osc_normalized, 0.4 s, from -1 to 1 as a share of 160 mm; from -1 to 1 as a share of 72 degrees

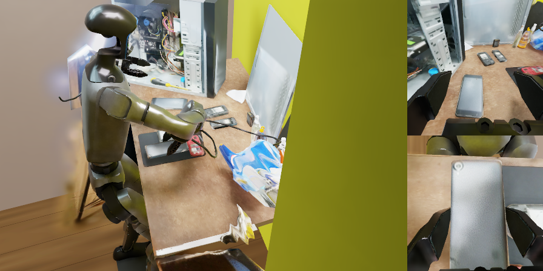R 148 -43 46, -59 4 -81, 7 100 0, 66. L 165 279 177, 90 -35 -25, -35 -94 4, 82. Camera -72 -1047 917, 26 73 -63, 94 -34 -1

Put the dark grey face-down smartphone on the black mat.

[-0.009, -0.005, -0.092, -0.003, 0.009, 0.005, -0.35, 0.000, 0.000, 0.000, 0.000, 0.000, 0.000, -1.00]
